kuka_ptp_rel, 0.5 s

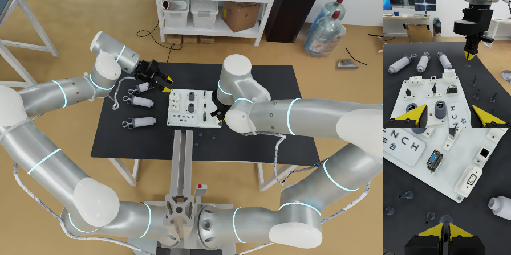R joints 63 -35 -33 131 -25 42 23, 470 -128 136, 1 1 -100, 51 -86 0, 5. L joints 12 -33 -8 102 -7 35 104, 597 136 215, -13 -83 -54, -99 15 1, 48. Camera -95 20 1034, 49 0 -87, 4 -100 3

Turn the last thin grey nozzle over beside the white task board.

R: PTP_REL {A1 -2.27, A2 -0.40, A3 -3.63, A4 7.09, A5 -5.68, A6 8.70, A7 1.46}
R: GRIP(0.0)
L: PTP_REL {A1 -7.48, A2 -0.76, A3 4.59, A4 -2.24, A5 10.79, A6 1.75, A7 -10.65}
L: GRIP(47.7)
